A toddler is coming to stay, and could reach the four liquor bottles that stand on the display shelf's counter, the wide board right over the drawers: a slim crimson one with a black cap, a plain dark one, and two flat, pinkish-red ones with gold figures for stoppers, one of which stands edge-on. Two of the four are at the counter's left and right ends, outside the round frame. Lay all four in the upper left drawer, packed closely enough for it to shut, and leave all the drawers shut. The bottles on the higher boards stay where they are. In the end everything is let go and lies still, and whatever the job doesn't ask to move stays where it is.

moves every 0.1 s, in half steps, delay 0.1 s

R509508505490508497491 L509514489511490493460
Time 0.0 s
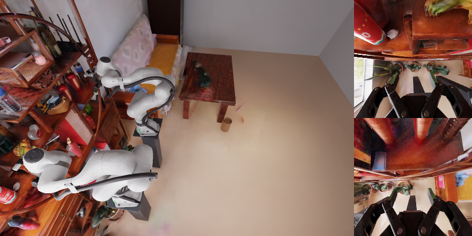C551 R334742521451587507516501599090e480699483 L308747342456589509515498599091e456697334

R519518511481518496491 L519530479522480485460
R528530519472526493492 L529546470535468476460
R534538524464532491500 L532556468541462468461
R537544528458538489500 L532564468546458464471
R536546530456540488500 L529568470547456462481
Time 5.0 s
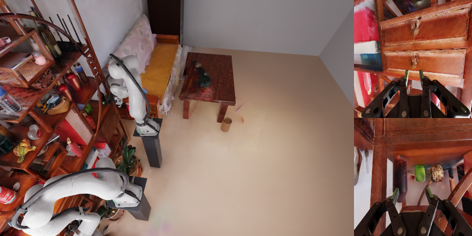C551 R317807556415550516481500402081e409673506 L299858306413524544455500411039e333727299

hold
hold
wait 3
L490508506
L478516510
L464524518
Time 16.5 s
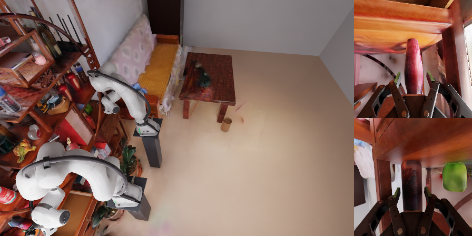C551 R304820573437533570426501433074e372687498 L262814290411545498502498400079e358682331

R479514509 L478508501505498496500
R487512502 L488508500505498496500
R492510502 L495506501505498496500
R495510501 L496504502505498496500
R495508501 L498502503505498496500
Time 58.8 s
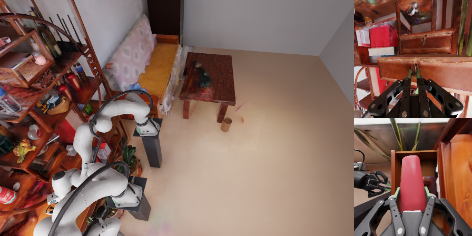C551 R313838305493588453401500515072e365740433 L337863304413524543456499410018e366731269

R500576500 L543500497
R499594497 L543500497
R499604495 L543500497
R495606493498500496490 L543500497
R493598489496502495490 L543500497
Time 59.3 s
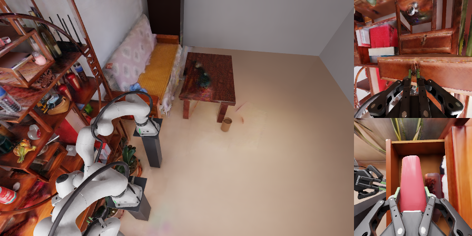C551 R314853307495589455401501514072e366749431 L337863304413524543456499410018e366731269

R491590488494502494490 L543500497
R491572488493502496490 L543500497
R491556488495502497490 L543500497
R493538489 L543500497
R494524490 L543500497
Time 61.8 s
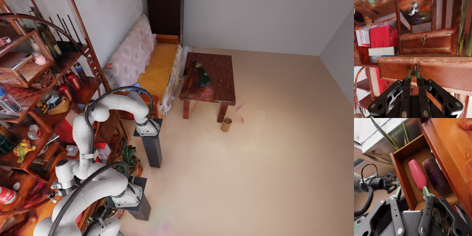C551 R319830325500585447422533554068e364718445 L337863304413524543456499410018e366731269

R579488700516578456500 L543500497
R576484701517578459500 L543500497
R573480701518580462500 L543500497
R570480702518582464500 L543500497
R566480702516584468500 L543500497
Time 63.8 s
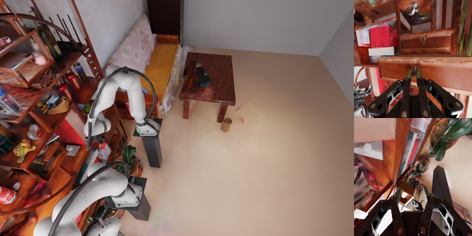C551 R330814431471590467592535515068e409673478 L337863304413524543456499410018e366731269

R506504670484582491500 L543500497
R505504667482582492500 L543500497
R503502663478580494500 L543500497
R500500660474580497500 L543500497
R497496658470578499500 L543500497
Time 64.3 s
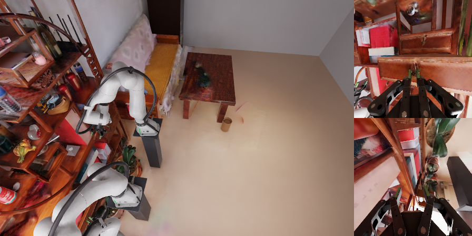C551 R325812456458587473587531462068e416672481 L337863304413524543456499410018e366731269

R494494654468578503500 L543500497
R493492648465576508500 L543500497
R493490644462574510500 L543500497
R493490637460568514500 L543500497
R496492631459566515500 L543500497
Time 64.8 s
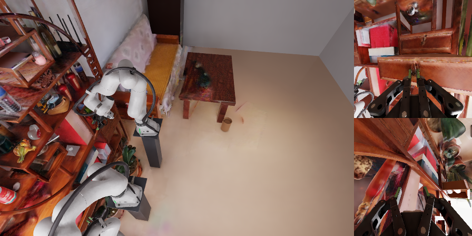C551 R316807478440577477557520420068e419672484 L337863304413524543456499410018e366731269

R501496618459558518500 L543500497
R508500606460554521500 L543500497
R514510591466544519500 L543500497
R521520579469538517500 L543500497
R523534552481526510500 L543500497
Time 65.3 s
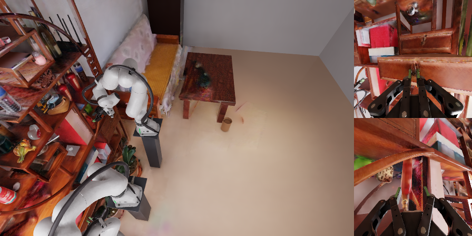C551 R309801495421559481526505404068e420672486 L337863304413524543456499410018e366731269

R521548531488516500500 L543500497
R527552513494508494500 L543500497
R532552509496504491500 L543500497
R533548510497504489500 L543500497
R534544513497504489500 L543500497
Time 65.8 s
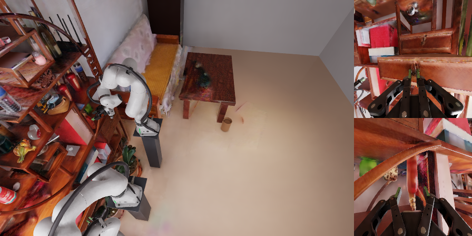C551 R307801497417554483521502402068e418672488 L337863304413524543456499410018e366731269

R534542513497504489500 L543500497
R534542513497504489500 L543500497
R533538510499502490500 L543500497
R528528504500500493500 L543500497
R518516501 L543500497
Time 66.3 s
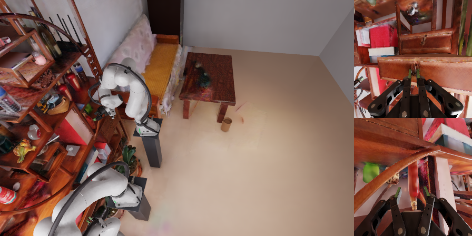C551 R310806499419557484519500402068e415672488 L337863304413524543456499410018e366731269

R508504498 L543500497
R502496497 L543500497
R499494497 L543500497
R499494497 L543500497
R499494497 L543500497
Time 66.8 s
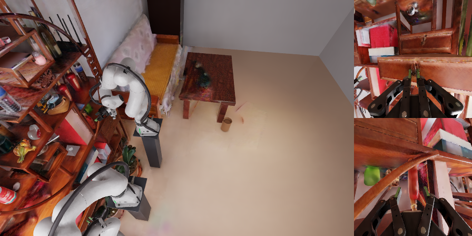C551 R311807499420558484520500402068e414672489 L337863304413524543456499410018e366731269

R500494500 L543500497
R500494500 L543500497
R500494500 L543500497
R500494500 L543500497
R501496498 L543500497
L543500497
L543500497
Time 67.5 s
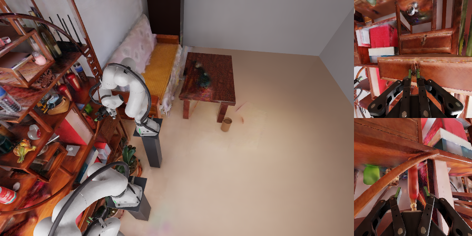C551 R311807499420557484521501402068e415672489 L337863304413524543456499410018e366731269

L543500497
L543500497
L543500497
L543500497
R490510497498504499500 L543500497
R482518492 L543500497
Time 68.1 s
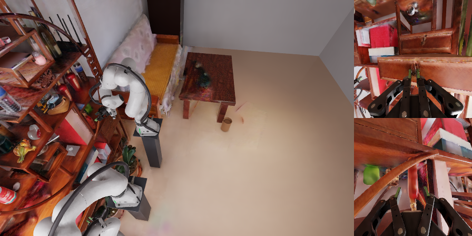C551 R311807499420557484520501402068e414672489 L337863304413524543456499410018e366731269

R468532488 L543500497
R451544488500504500500 L543500497
R439556490 L543500497
R430564494 L543500497
R433564496 L543500497
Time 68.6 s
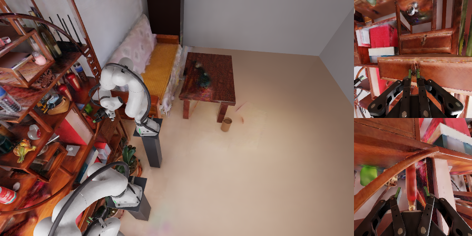C551 R306809496418556484518499402068e408673491 L337863304413524543456499410018e366731269

R437562498503500495500 L543500497
R446556501503500495500 L543500497
R455548502 L543500497
R467538504 L543500497
R475530507 L543500497
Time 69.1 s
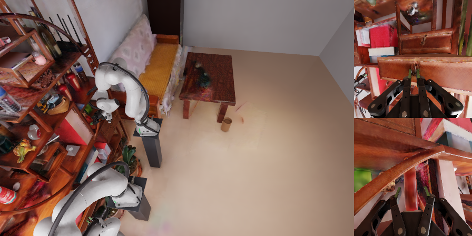C551 R299815494419557484518498402068e397675495 L337863304413524543456499410018e366731269

R482524508 L543500497
R486520508 L543500497
R488518509505502499500 L543500497
R488518509505502499500 L543500497
R489518507 L543500497
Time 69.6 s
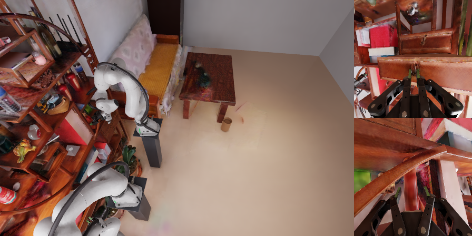C551 R298816495419557484518499402068e394676497 L337863304413524543456499410018e366731269

R493514505 L543500497
R497510505 L543500497
R500504504 L543500497
L543500497
R502496501 L543500497
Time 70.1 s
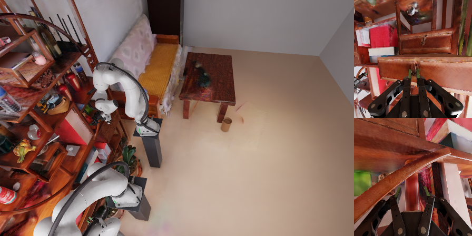C551 R297819495420558485518500402068e391677498 L337863304413524543456499410018e366731269

R503494499 L543500497
R503496499 L543500497
R503496499 L543500497
R503496499 L543500497
R503496499 L543500497
R503496499 L543500497
R503496499 L543500497
R503494499 L543500497
R503494499 L543500497
R501496498 L543500497
R502498497 L543500497
R502500497 L543500497
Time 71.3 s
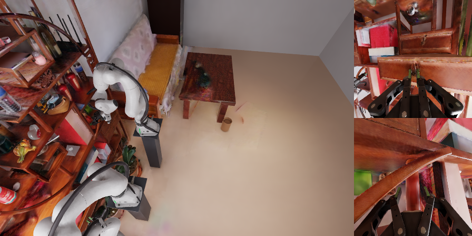C551 R296818496420558486518500402068e392677498 L337863304413524543456499410018e366731269

R502500497 L543500497
R504500498 L543500497
R504500498 L543500497
L543500497
L543500497
L543500497
L543500497
L543500497
L543500497
L543500497
L543500497
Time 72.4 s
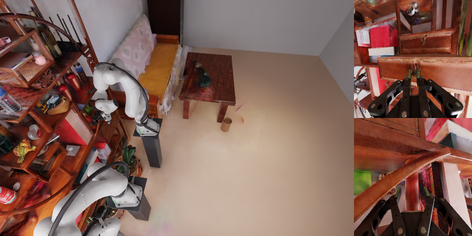C551 R297818495420558485518500402068e392676498 L337863304413524543456499410018e366731269

R500500500500500500460 L543500497
R500500500500500500460 L543500497
R500500500500500500460 L543500497
R500500500500500500460 L543500497
R500500500500498500460 L543500497
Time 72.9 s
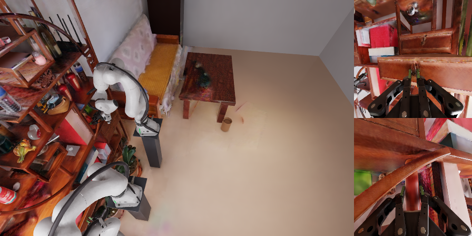C551 R297818495420558486517500402040e392676497 L337863304413524543456499410018e366731269

R498502499500498500460 L543500497
R498502499500498500460 L543500497
R498502499500498500460 L543500497
L543500497
L543500497
L543500497
L543500497
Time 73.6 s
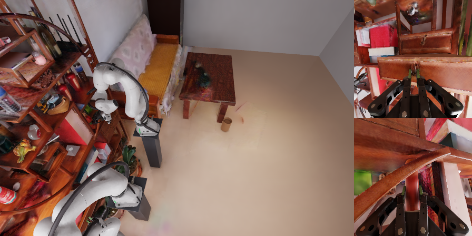C551 R297818495420558485518500402039e392676497 L337863304413524543456499410018e366731269

L543500497
L543500497
R498488499500500504490 L543500497
R498472499499500506490 L543500497
R498456499499500509490 L543500497
R498438499498500511490 L543500497
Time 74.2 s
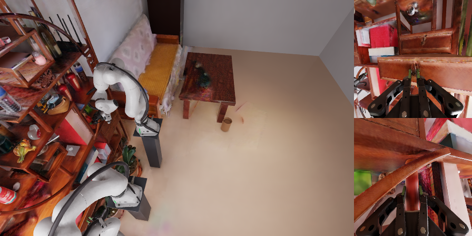C551 R297818495420558485519500402039e393676497 L337863304413524543456499410018e366731269

R496422500497502512490 L543500497
R493408500499502513490 L543500497
R495406509507492520490 L543500497
R500408516516482528490 L543500497
R509420521523470536463 L543500497
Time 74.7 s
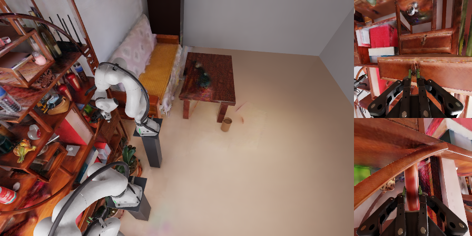C551 R298811495419555482523502403036e398674496 L337863304413524543456499410018e366731269

R515428522526462543464 L543500497
R524436523530452548464 L543500497
R532442521531448550490 L543500497
R539426516528444551490 L543500497
R547408511525442549490 L543500497
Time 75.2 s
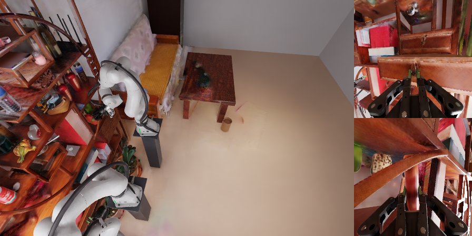C551 R305806497418543462551524417035e404673497 L337863304413524543456499410018e366731269

R555396501521440544490 L543500497
R562390497519440539490 L543500497
R571396485519438532490 L543500497
R577402478520436525490 L543500497
R578414464521436516490 L543500497
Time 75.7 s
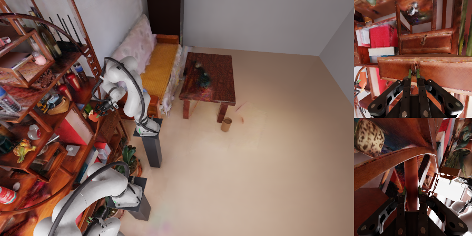C551 R318796496435537434575542450035e412672497 L337863304413524543456499410018e366731269

R572422456522436510490 L543500497
R562430444525438505490 L543500497
R553436436528438504490 L543500497
R543444418530438504490 L543500497
R536452405533436503490 L543500497
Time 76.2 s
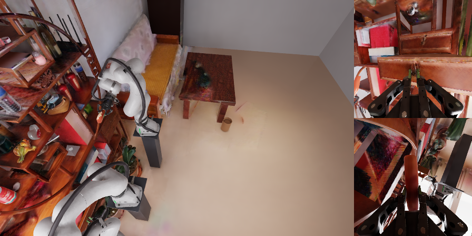C551 R333792487467552421588547495035e422672490 L337863304413524543456499410018e366731269

R531460393535438504490 L543500497
R530466388538438506490 L543500497
R527476386539440509490 L543500497
R525484385540442514490 L543500497
R522490381538442518490e570522450 L543500497
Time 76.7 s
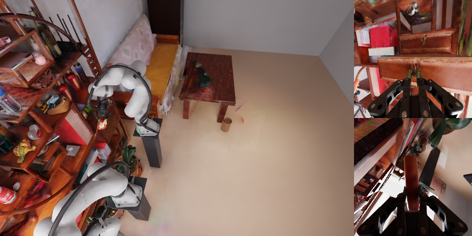C551 R342792466500571430580543543035e432673482 L337863304413524543456499410018e366731269

R522496379537442519490e563520458 L543500497
R518500377535440523490 L543500497
R513500374533440523490 L543500497
R503500368526438522490 L543500497
R495500361522436522490 L543500497
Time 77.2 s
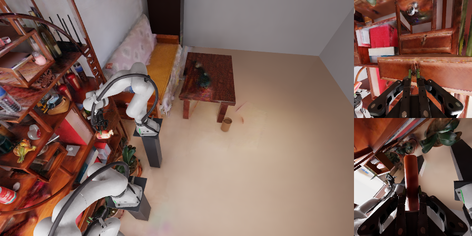C551 R349797444516587453550534580035e438675476 L337863304413524543456499410018e366731269

R484502355516436521490 L543500497
R478506346510434519490 L543500497
R471508338502434517490 L543500497
R468510331495432516490 L543500497
R465510325488430514490 L543500497
